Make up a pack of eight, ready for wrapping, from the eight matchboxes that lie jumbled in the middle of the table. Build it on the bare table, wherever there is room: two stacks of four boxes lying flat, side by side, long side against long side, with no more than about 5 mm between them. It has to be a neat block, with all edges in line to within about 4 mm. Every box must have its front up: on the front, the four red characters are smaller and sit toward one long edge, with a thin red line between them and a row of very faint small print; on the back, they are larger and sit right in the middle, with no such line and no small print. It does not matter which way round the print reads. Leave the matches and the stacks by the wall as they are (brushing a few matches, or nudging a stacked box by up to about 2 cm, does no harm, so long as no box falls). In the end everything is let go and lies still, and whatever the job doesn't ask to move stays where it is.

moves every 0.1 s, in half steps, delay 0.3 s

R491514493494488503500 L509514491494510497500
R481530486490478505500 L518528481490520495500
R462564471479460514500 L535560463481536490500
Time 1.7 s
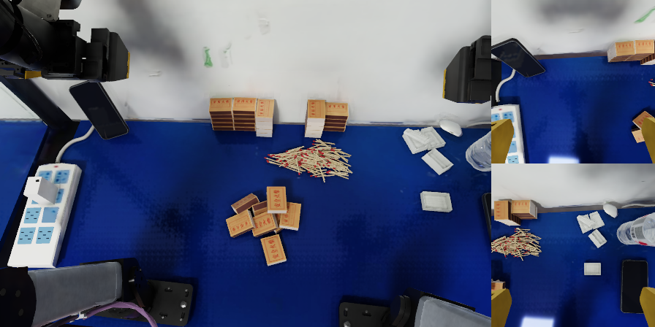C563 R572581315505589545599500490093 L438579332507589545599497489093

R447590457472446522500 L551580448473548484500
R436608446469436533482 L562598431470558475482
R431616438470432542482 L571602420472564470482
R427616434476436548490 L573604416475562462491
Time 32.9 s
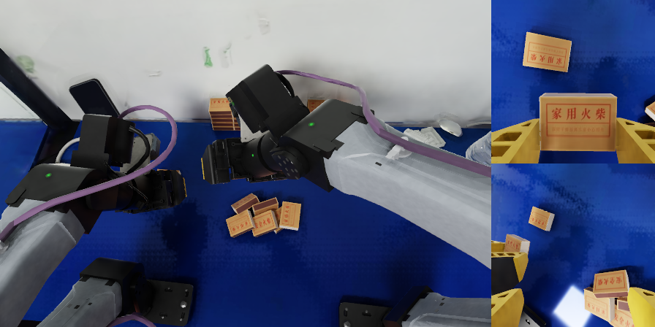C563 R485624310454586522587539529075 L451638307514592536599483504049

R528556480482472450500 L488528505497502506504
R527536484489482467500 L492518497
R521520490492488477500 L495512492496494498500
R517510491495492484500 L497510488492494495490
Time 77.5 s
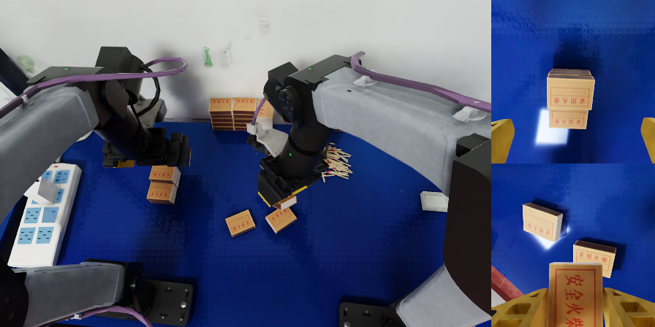C563 R507635300470591472580540544035 L449632320507599513600494499092

R511448491387632504490 L650448483493444397500
R509448491383630506490 L656442483483452390500
R509450487375624509490 L654438483469464391500
R511452485368620513490 L652434479461476392500
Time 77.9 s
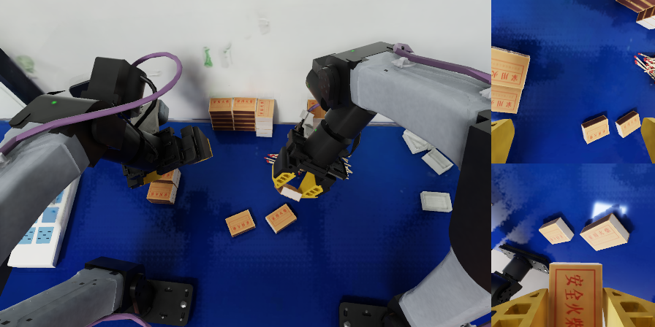C563 R509630303451580466587543476035 L462626316530592524592465520092

R511450487368612519490 L644432482456488402500
R513450491368606523490 L634434481453498410500
R511448491373594525490 L622444486458504426500
R511448493381584528490 L611460487459510440500
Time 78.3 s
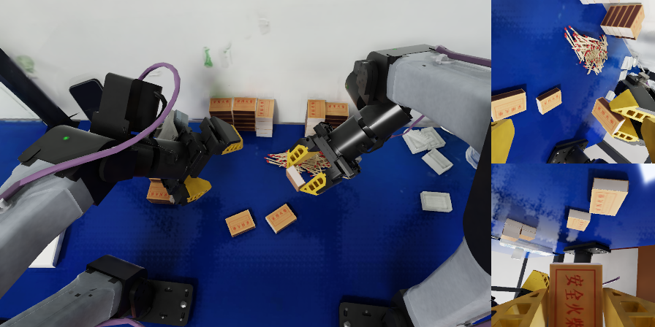C563 R512625306428563470550517415035 L483619311564572525560432541092

R509452493397570529490 L589480490469510459500
R507454491409558528490 L571492492480508472500
R503458490434542524490 L547498494490506481500
R501462488452530520490 L532502497493506485500
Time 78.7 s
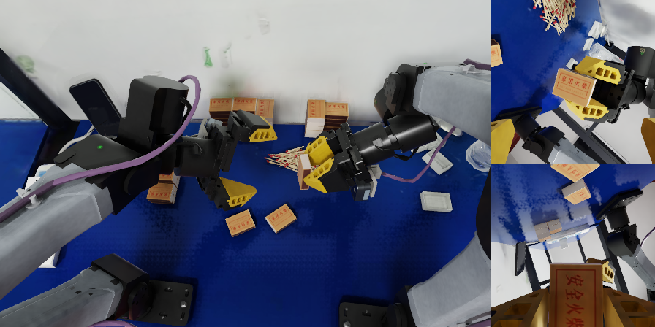C563 R516621308411542482502465406035 L502613307587549512533427559092

R499466486466520517490 L520504498497506490500
R499470484475516514490 L516506495497506492500
R499470484479512514490 L515506493499506492500
R499472484481512512490 L515506493499506492500
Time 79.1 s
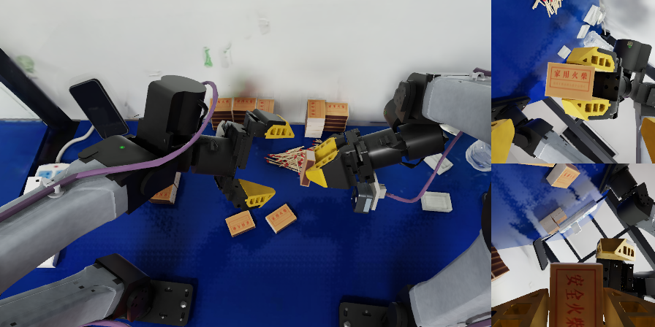C563 R517620309406533489489442419035 L508612307590543508529428563092

R501474488485510511490 L513506493499506492500
R499480490489506507490 L510504495499506494500
R499488494494502503490 L508498499501504494500
R498496496 L506494501
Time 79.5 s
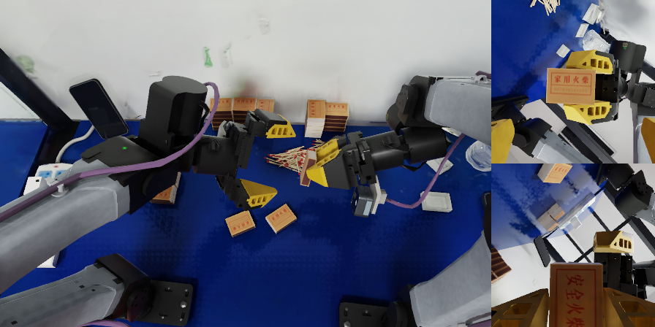C563 R517618308405529491488437424035 L509612307590542508528428564092

L504496500
hold
hold
L498504500
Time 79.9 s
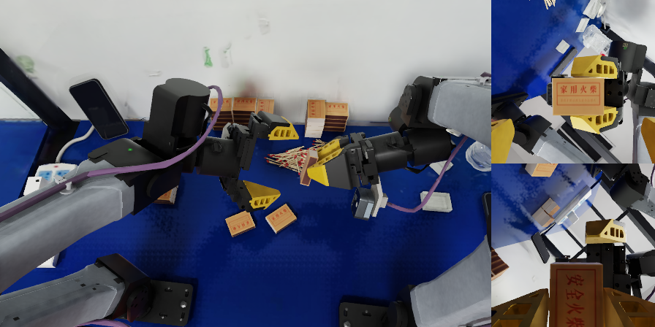C563 R517616307404527492488433426035 L510612306592540505528428564092

L498504500
L498504500
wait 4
L506502503
L512502505502498498500
L523506508
L533506511504498494500
L539508515504498494500
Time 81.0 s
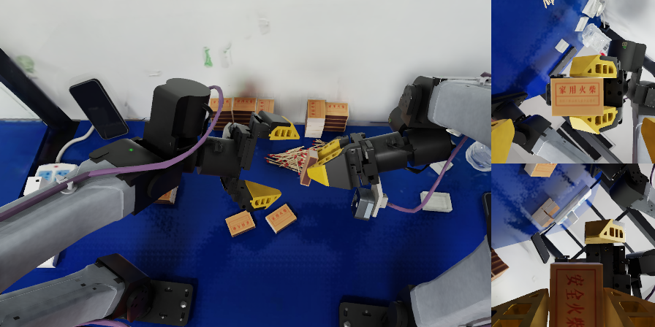C563 R517616307404526492488433427035 L510613306592540505528428564093

L538510519504496496500
L530506521504494496500
L525502518506494497500
L514496519506492497500
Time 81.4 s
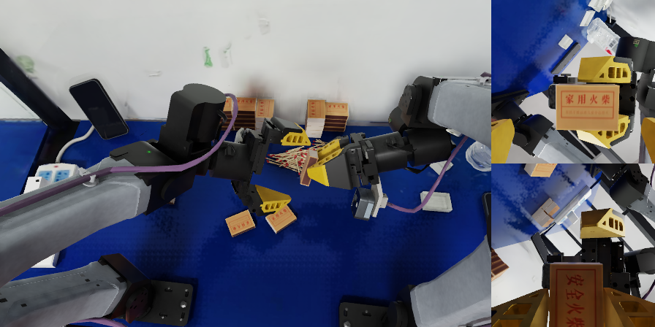C563 R517616307404526492488433427035 L515616305592539501529429564093

L509494517506492499500
L503494516506492499500
L503496514506492501500
L503496514506494501477
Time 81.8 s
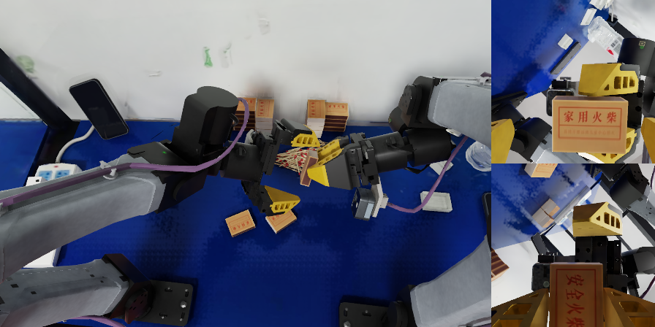C563 R517616307404527492488433427035 L518617305593538500529430565093

L503496512506494501477
L501496512504494500474
L501496508504496500486
L501496506502498500478
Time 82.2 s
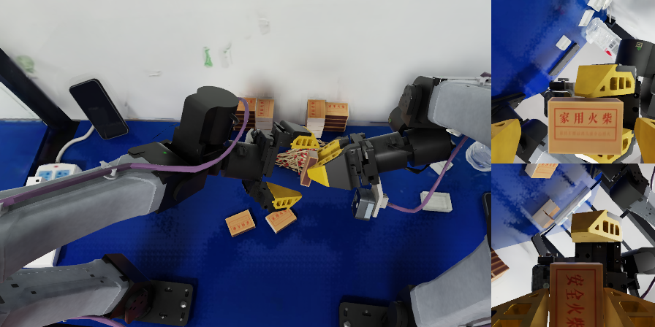C563 R517616307404527491488433427035 L519617306593538501528429565076

L502496502502500500485
L502498500500500500492
L502498500500500500494
L500498500500500500494
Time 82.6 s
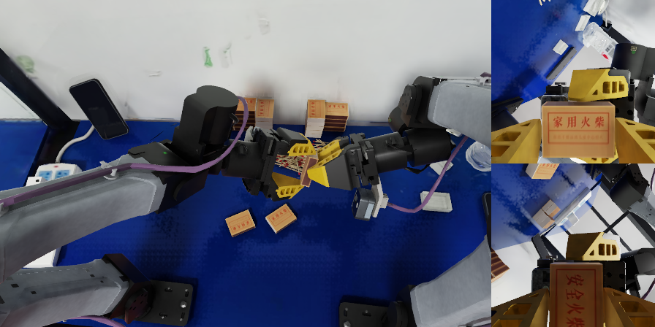C563 R517616307404527491488433426035 L519617307592538504527428564049

L502498500500500500494
R500500502500502502530 L502498500500500500504
R502500502500502502530
R500498500500500502519 L498498498
L496498500
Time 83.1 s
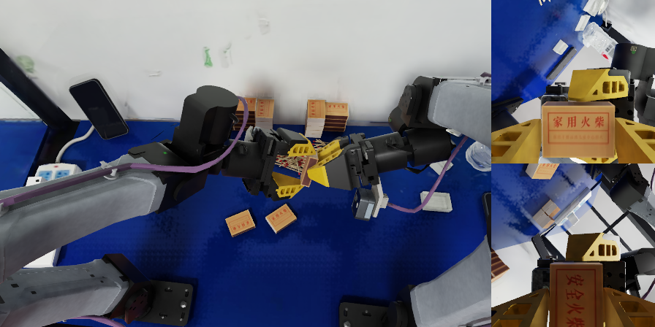C563 R517616307404527491488433426040 L519617307592538504527428564049

L484496499500502500500
L474496496500502502500
R502500498502500500500 L446504495513500513500
R502500496506498499500 L418510493526498522500
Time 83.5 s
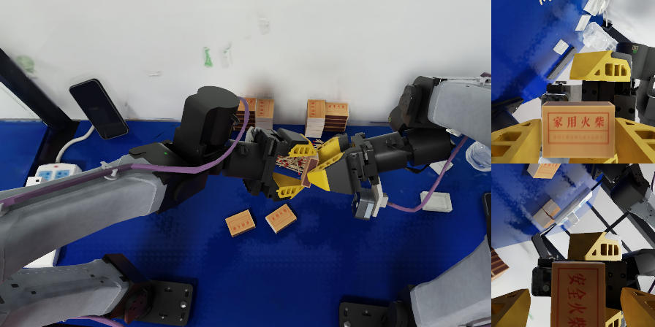C563 R517616307404527491488435425064 L519617307592538504527428564049

R513502493529492494500 L385524488549496540500
R523506490549486490500 L359550484561496559500
R538508483578476485500 L331578478569502586500
R548510478596468478500 L313594476573508605500
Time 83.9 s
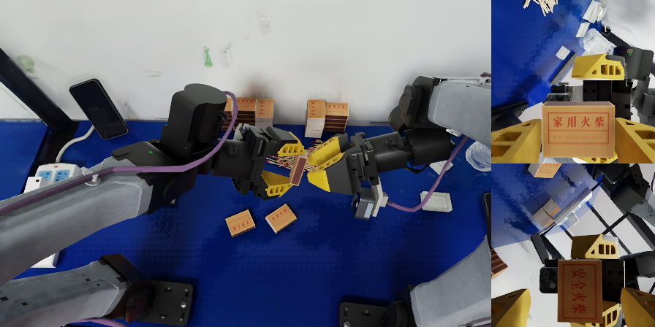C563 R517616307404527492489437424064 L513616308590542509529424558049

R557512471613456469500 L301598475566520624500
R561514467623448464500 L296598471559528635500
R567516464628436459500 L302592473540536638500
R571520462630428457500 L309578478529542635500
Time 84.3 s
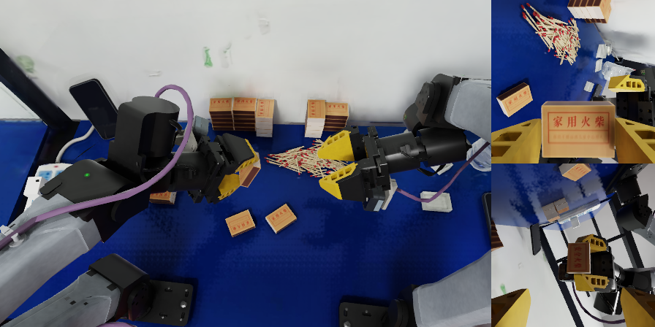C563 R523616307406535496493470405064 L490619309572560533553420529049

R573520462626418453500 L332574488512542619500
R573520464625410450500 L354570496501540602500
R573518464619402448500 L392570499494530574500
R577514468615396446500 L422574497488520549500
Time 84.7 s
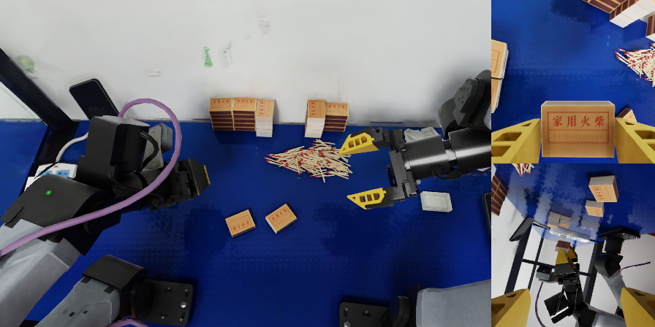C563 R533617304415552502517532407064 L464629309532583546592462505049

R579512473607392445500 L454554498490514527500
R580508479599390444500 L472532504497508516500
R574504482587396447500 L484516503499506510500
R570502484574402450500 L488512499501504506500
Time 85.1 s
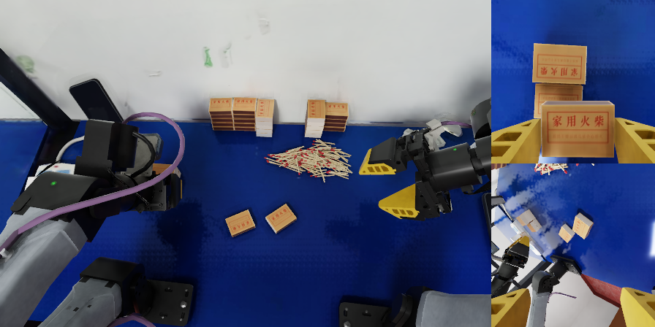C563 R542619299425566504554564446064 L449637309508590542600493495049

R559500487558418459500 L488512495
R551498492545434466500 L489512491
R538496497528456474500 L489512491
R528494500518472479500 L489512491
